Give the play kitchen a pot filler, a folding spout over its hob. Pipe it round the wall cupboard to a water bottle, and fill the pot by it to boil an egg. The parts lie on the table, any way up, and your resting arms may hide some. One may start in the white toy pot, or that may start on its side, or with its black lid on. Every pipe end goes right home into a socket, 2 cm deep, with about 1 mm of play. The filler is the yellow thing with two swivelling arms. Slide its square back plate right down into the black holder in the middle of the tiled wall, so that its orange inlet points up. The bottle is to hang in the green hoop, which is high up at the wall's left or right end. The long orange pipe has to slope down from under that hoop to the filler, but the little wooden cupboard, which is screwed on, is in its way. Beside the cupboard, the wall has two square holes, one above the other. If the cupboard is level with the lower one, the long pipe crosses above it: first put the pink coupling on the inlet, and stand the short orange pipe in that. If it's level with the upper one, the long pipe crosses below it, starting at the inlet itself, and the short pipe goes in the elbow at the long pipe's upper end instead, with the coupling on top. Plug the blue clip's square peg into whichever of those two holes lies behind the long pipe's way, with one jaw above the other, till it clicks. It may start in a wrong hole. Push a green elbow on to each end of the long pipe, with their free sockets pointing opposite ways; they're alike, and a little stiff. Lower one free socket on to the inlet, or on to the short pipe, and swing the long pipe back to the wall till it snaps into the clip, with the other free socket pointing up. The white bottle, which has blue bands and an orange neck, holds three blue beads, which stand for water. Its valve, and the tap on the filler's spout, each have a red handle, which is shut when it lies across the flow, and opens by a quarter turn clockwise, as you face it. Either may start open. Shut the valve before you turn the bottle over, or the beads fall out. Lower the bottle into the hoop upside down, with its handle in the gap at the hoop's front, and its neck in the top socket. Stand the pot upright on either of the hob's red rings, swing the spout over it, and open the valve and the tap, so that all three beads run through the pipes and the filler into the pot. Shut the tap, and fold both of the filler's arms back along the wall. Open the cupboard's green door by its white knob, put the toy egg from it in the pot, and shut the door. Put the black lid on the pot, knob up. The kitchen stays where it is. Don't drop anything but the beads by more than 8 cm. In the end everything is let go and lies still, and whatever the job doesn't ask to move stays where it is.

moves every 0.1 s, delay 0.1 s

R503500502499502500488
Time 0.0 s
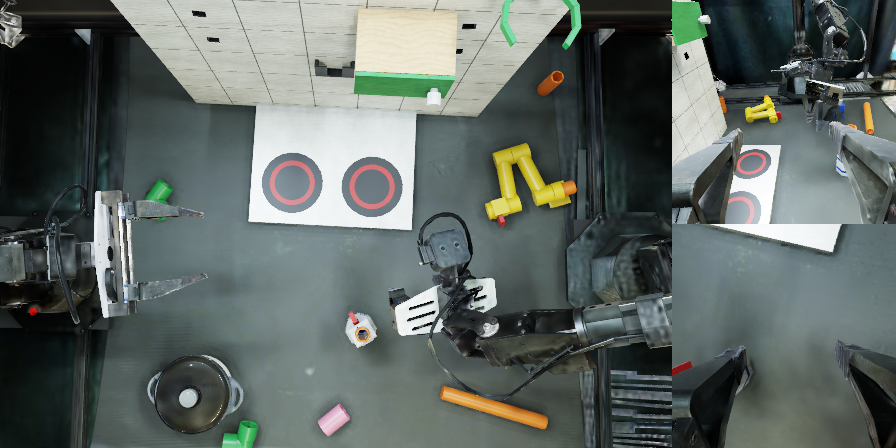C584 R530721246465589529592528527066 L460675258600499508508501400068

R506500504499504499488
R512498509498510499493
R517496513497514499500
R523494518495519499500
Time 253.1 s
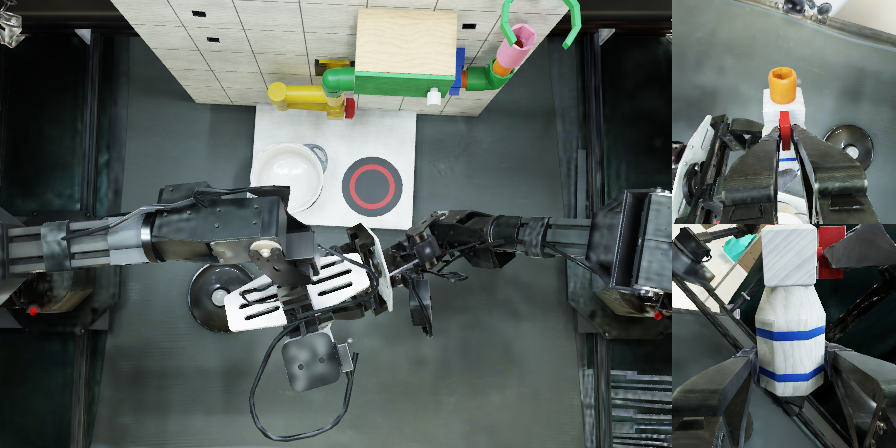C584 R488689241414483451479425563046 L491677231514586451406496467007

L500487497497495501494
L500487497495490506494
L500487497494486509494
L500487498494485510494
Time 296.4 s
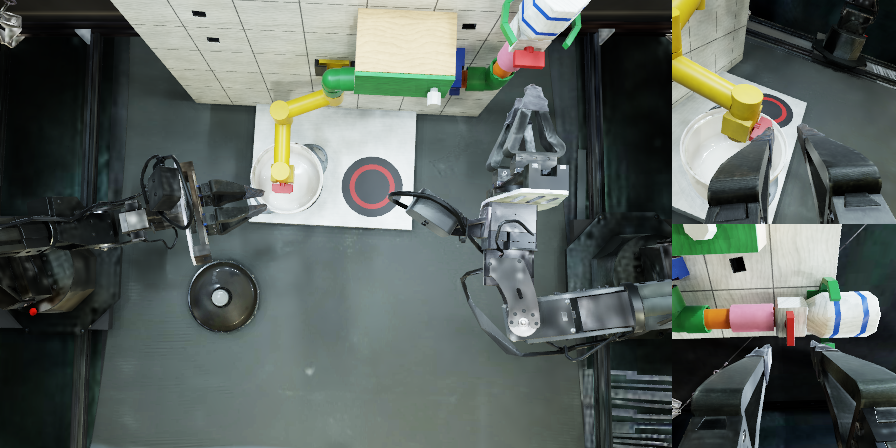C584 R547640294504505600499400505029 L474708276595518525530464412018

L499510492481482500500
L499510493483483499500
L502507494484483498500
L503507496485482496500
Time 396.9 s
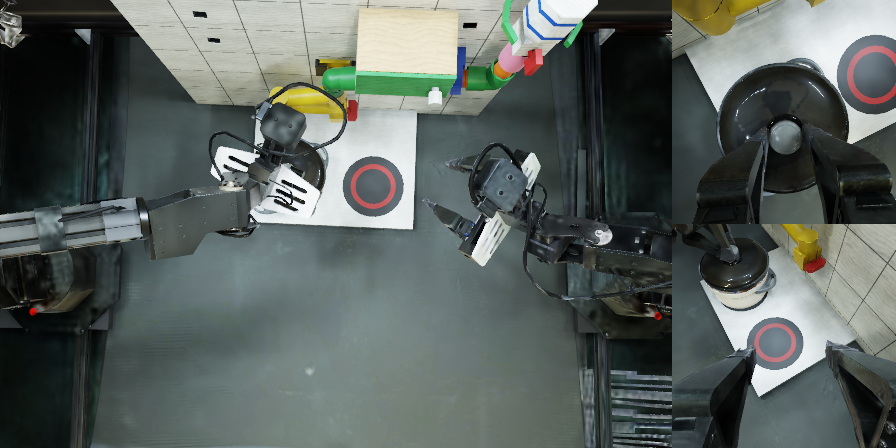C584 R535694283427555540549501587052 L481717290521590538591496459026

R503518499498501495500
R502518499498500495500
R502517498498500495500
R502517499498500495500
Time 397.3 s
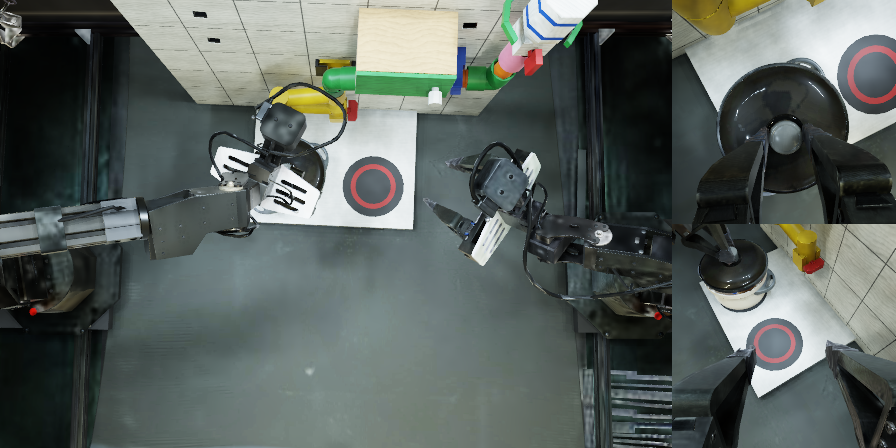C584 R535694283427555540549501587052 L481717290521590538591496459026

R502517500499500495500
R502517499499500495500
R502517499499500495500
R502516500498501496500
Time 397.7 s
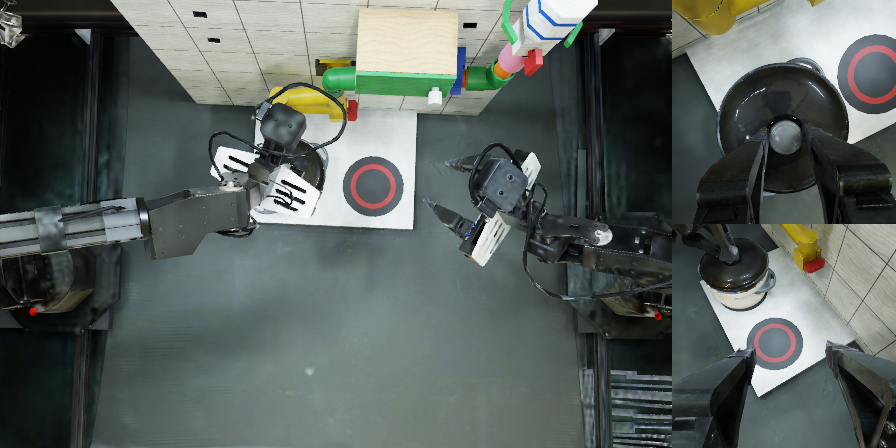C584 R535694283427555540549501587052 L481718290521590538591496459026

R502517500498501495500
R502517500498501495500 L500500499
R502517499498500495500 L499501499
R502516499499500496500 L499502498499500500500
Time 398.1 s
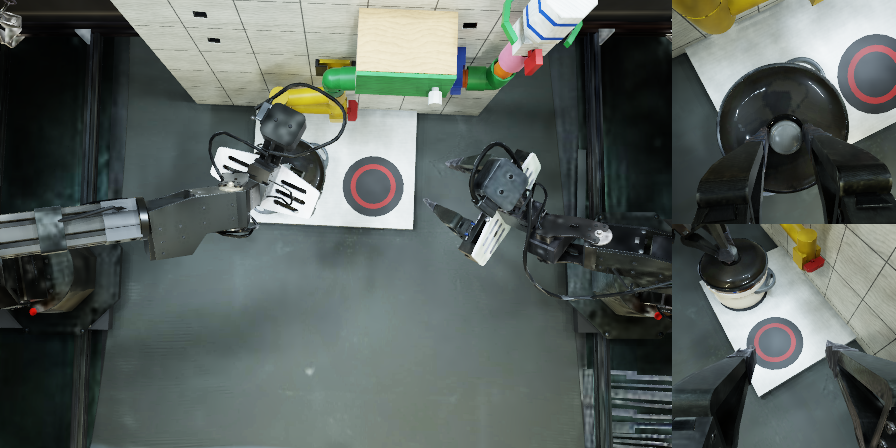C584 R535695283427556540549501587052 L481718290521590538591496459026

R501516499499500496500 L499502499
R502516500499500496500 L499504500499500501500
R502518499498500495500 L499505500
R502517499498501495500 L500506499499500502500
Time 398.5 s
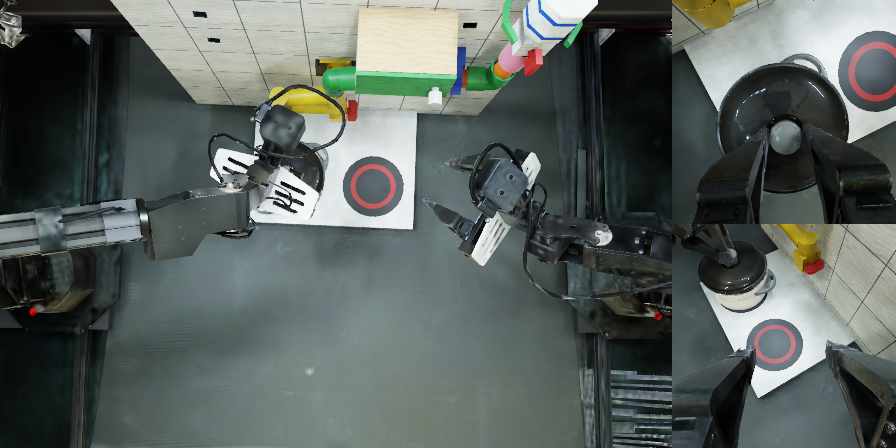C584 R535694283427555540549501587052 L481718289521590537591496459026

R502518499498501495500 L500507500
R502517500498500495500 L499509500499500503500
R502518499498500495500 L500511500499500503500
R502517500499500495500 L500511500499500503500
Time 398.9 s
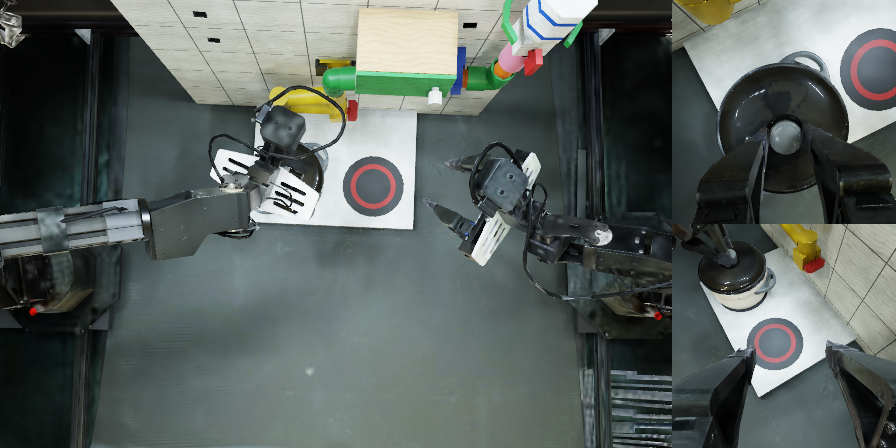C584 R535694283427555540549501587052 L480719289520591537591497459026

R502517499499500495500 L500500500500500500500
R502517499498501495500
R503517500498501495500
R502518500498501495500
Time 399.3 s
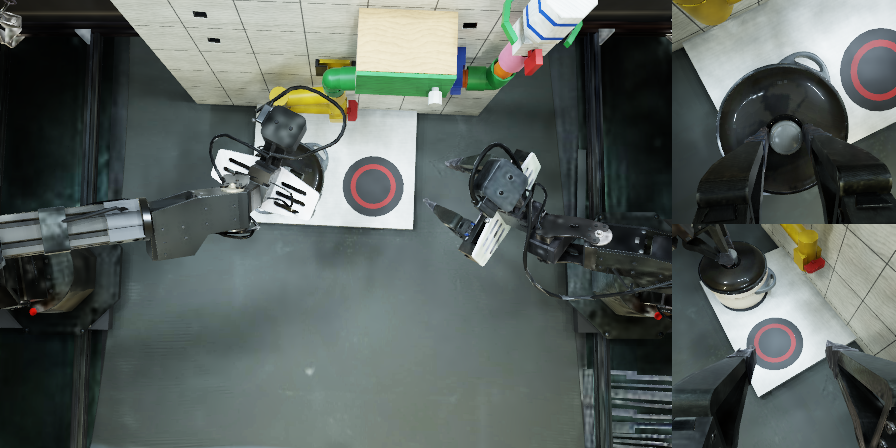C584 R535694283427556540549501587052 L480719289520591537591497459026

R502517500498500496500
R502517500499500495500
R502517499499500495500
R503517500499501495500
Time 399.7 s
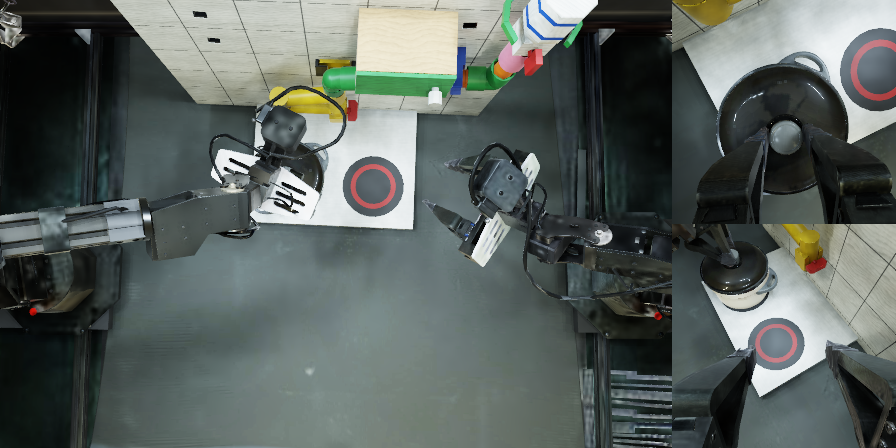C584 R535694283427555540548501587052 L480719289520591537591497459026

R503517500499501495500
R502517499498501495500
R502517498498500496500
R501517498498500496500
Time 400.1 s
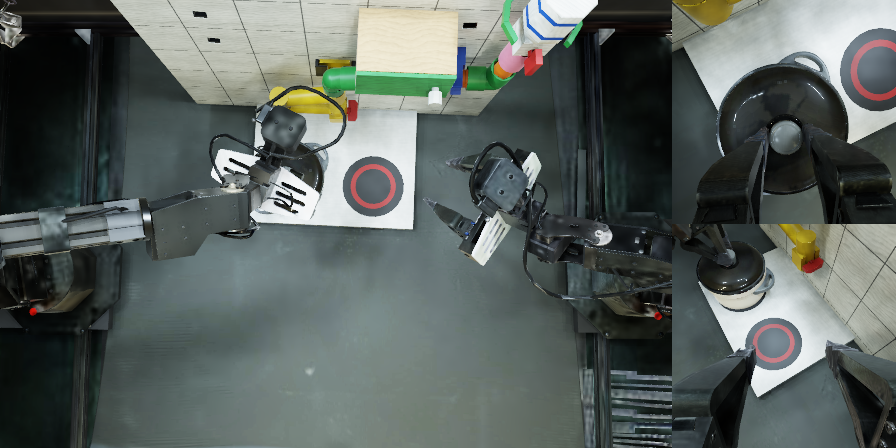C584 R535694283427555541549501587052 L480719289520591537591497459026

R502518499498500495500
R502518499498500495500
R502517499498500495500
R502517499499500495500
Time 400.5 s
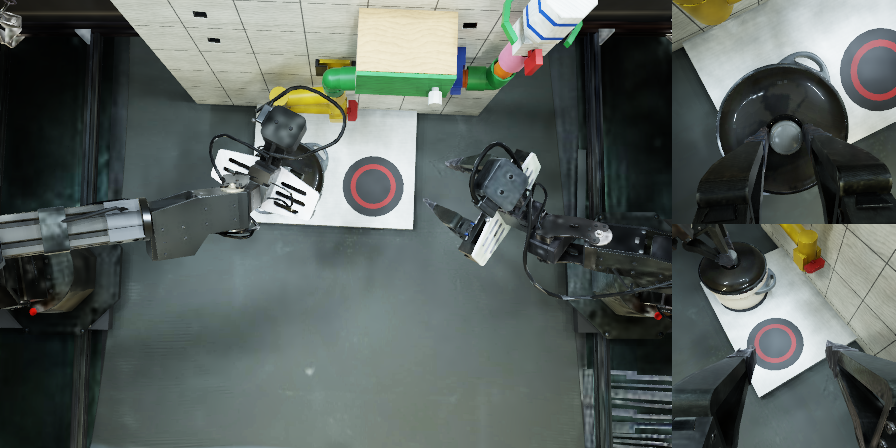C584 R535694283427555540549501587052 L480719289520591537591497459026

R502517499499500495500
R502517500499501495500
R502517500498501495500
R502518499498500495500
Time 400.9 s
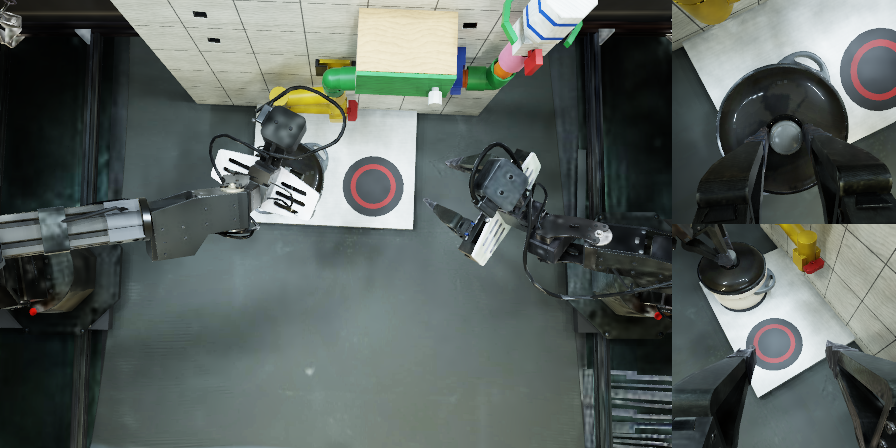C584 R535694283427555541549501587052 L480719289520591537591497459026

R502518499498500495500
R502517499498500495500
R502517499499500495500
R502516500499500496500
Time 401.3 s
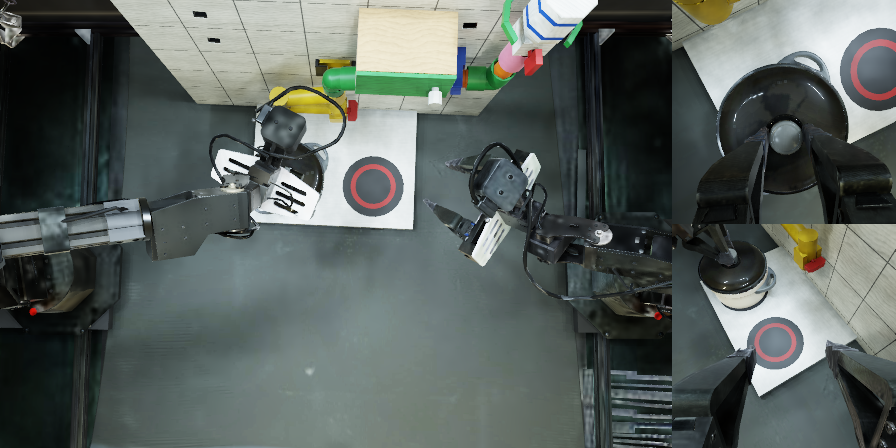C584 R535694283427556540549501587052 L480719289520591537591497459026

R502516500499501496500
R502517500498501495500
R503518500498501495500
R503518499498500495500
